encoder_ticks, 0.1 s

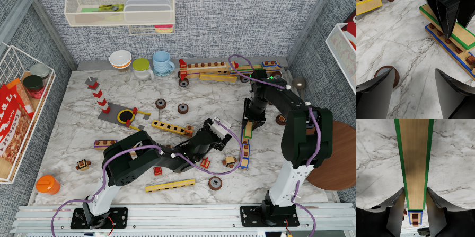R joints 3 110 83 -57 1 16, 347 -283 60, 12 -2 -99, -24 -97 -1, 32. L joints -62 124 62 52 -19 5, 323 -161 74, 73 -66 -15, -68 -72 -14, 61. Camera -117 3 859, 54 1 -84, -1 -100 -2
2078,3294,2989,1402,2064,2234,32,1346,3463,2756,2644,1835,2101,61

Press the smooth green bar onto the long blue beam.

2085,3280,2972,1403,2064,2241,0,1346,3463,2756,2644,1835,2101,61
